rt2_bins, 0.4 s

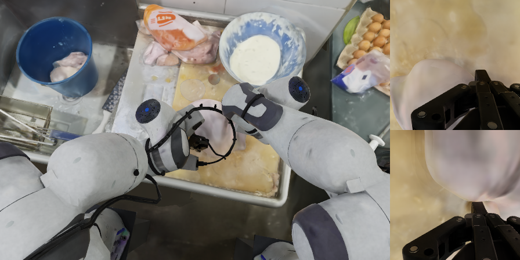R 461 -64 315, 6 36 -93, 1 93 36, 1. L 316 35 313, -3 -38 -93, -1 93 -38, 0. Camera 119 9 1345, 24 4 -97, 18 -98 0

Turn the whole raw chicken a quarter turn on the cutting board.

0 130 129 127 133 128 128 255 124 108 128 122 127 129 253
